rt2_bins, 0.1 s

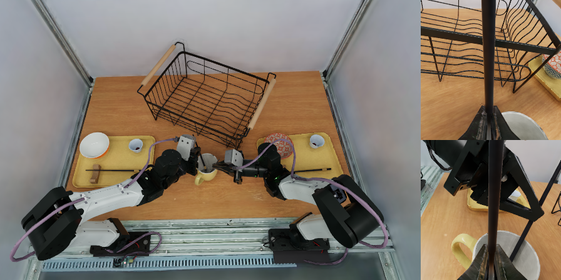R 218 -29 148, 17 97 -18, 98 -14 15, 5. L 279 33 151, 74 -54 -40, -49 -84 22, 5. Camera -130 -22 951, 49 1 -87, -2 -100 -2

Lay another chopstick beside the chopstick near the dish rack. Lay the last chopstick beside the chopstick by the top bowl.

0 127 127 140 128 128 128 255 129 129 142 129 129 128 255
